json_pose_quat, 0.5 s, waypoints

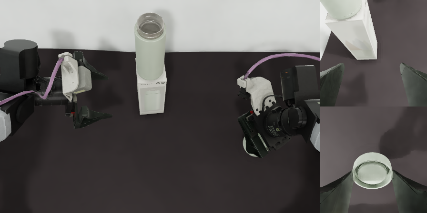R 272 -259 80, 26 30 -92, 58 -81 -10, 59. L 350 97 160, 18 -94 -28, -98 -14 -15, 86. Camera 5 -3 849, 42 -3 -91, -1 -100 3
{"right": {"position": [0.272, -0.259, 0.080], "rotation": [0.108, -0.935, -0.292, -0.171], "gripper": 0.059}, "left": {"position": [0.350, 0.097, 0.160], "rotation": [0.347, 0.574, -0.557, 0.490], "gripper": 0.086}}

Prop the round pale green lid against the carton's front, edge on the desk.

{"right": {"position": [0.288, -0.153, 0.150], "rotation": [0.382, -0.845, -0.182, -0.327], "gripper": 0.018}, "left": {"position": [0.249, 0.045, 0.221], "rotation": [0.316, 0.356, -0.589, 0.654], "gripper": 0.087}}
